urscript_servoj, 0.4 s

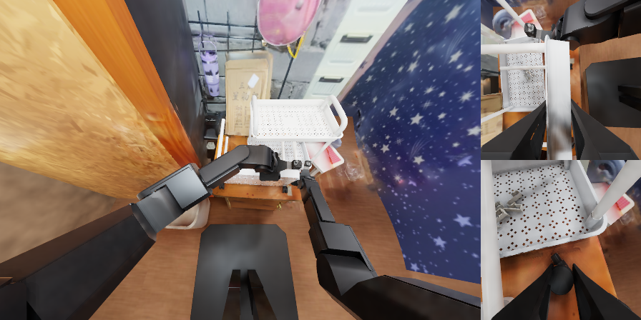R joints -2 5 -5 -63 -8 -5 27, 515 -301 21, 61 -15 -78, -23 -97 0, 31. L joints 30 -6 -58 87 21 -38 -67, 446 -115 222, 13 -44 -89, -98 9 -19, 34. Torso joints 40. Base. Camera 217 24 721, 50 0 -87, 0 -100 0
servoj([-0.0380, 0.0912, -0.0892, -1.1013, -0.1368, -0.0930, 0.4672]) # right
rq_move(177) # right
servoj([0.5284, -0.0982, -1.0170, 1.5184, 0.3732, -0.6592, -1.1671]) # left
rq_move(168) # left
set_torso([0.040])
set_base([0.000, 0.000, 0.0000])

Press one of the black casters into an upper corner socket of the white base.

servoj([-0.0330, 0.0851, -0.0892, -1.1014, -0.1368, -0.0930, 0.4680]) # right
rq_move(138) # right
rq_move(255) # left
set_base([0.000, 0.000, 0.0004])
